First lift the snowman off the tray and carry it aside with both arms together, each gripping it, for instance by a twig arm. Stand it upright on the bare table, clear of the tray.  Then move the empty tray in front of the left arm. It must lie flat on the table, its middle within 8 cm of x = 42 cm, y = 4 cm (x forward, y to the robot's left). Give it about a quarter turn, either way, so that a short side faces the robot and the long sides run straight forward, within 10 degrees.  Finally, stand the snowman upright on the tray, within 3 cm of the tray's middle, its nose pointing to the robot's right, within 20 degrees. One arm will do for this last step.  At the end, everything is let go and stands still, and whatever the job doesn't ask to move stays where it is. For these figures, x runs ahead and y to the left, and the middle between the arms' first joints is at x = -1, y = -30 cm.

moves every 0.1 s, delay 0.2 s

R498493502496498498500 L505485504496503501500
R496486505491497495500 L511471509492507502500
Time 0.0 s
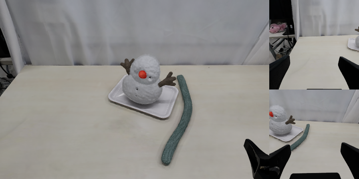C542 R573577297501526597600491502100 L418575297490522597599510508100

R492475512485494492500 L520452521487512503500
R489468518482491490500 L528440531485516503500
R484469527480487490500 L534443543484519503500
R482472532480485490500 L538449549484520504500
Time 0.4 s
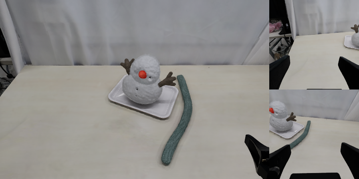C542 R572572299499537593599487507100 L421566301497532595599513499100

R479478539481483491495 L542461554485521504500
R478482544481481493495 L546469556486522503500
R477488548483481495500 L549479557487521502500
R477493549484481496500 L552485557488521502500
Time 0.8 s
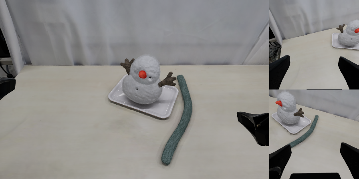C542 R565562312488560579593479530096 L434548320516550585595515473100

R476499549486480497500 L554493556489521502500
R477503549488480498500 L555498555490521501500
R477508548489480500500 L557505552491521501500
R478511547490481501500 L559509549493521500500
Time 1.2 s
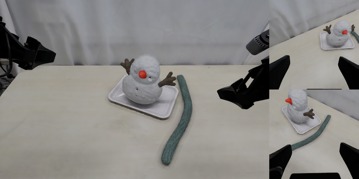C542 R558562329475574562583483553096 L450547340532562571586512451100

R478514546492481502495 L560515544493521500500
R478518545493481503495 L561520541494521499500
R479522543494481504500 L561524536494521499500
R479524541495481504500 L561528532495521498500
